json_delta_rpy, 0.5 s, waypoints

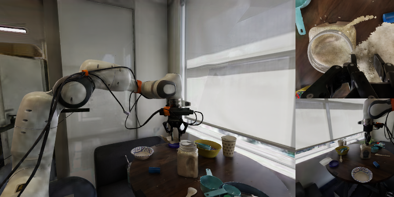R 624 43 177, 3 -3 -100, -69 72 -4, 34. Camera 154 -572 460, 44 89 -8, 90 -44 -1

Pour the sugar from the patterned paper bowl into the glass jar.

{"arm": {"position": {"x": 25.9, "y": -34.7, "z": 15.9}, "rotation": {"roll": 1.9, "pitch": 1.4, "yaw": 2.0}, "grip": 0.27}}
